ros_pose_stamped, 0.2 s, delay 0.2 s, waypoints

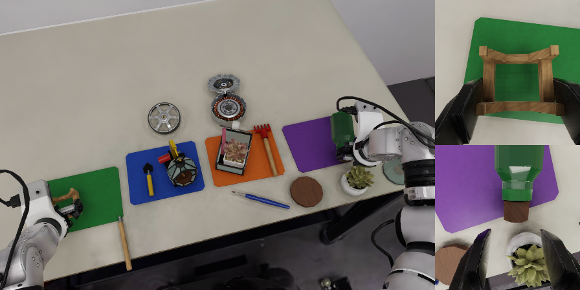R 325 -310 64, 31 -10 -94, -29 -96 1, 51. L 338 345 53, 64 6 -76, 15 -99 5, 64. Camera 68 60 712, 47 -10 -88, -20 -98 0
right_pose: {position: {x: 0.3248, y: -0.3095, z: 0.0643}, orientation: {x: 0.975, y: -0.145, z: 0.164, w: 0.029}}
right_gripper: {position: 0.0514}
left_pose: {position: {x: 0.3377, y: 0.3447, z: 0.0533}, orientation: {x: -0.935, y: -0.078, z: -0.345, w: 0.004}}
left_gripper: {position: 0.0636}

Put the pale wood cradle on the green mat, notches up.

right_pose: {position: {x: 0.3283, y: -0.3123, z: 0.0703}, orientation: {x: 0.972, y: -0.153, z: 0.175, w: 0.023}}
right_gripper: {position: 0.0501}
left_pose: {position: {x: 0.3402, y: 0.3666, z: 0.0313}, orientation: {x: -0.933, y: -0.099, z: -0.343, w: 0.035}}
left_gripper: {position: 0.0226}
